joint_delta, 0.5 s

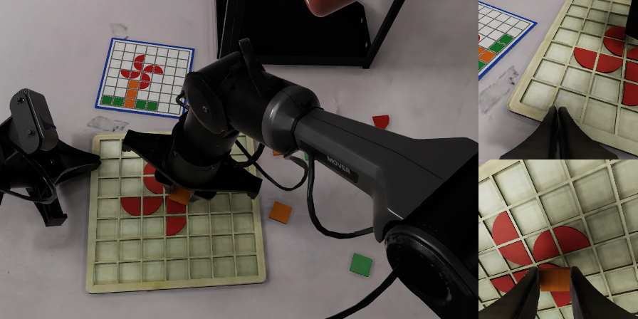R joints 41 119 -82 7 51 56, 303 -6 40, 4 13 -99, -31 -94 -14, 23. L joints -3 124 -44 78 -52 -27, 347 118 15, 30 -77 -56, -93 -37 1, 0. Camera 5 -1 702, 45 -10 -89, -3 -99 10

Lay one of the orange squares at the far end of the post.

R566528459490518397489 L499519508508539501500
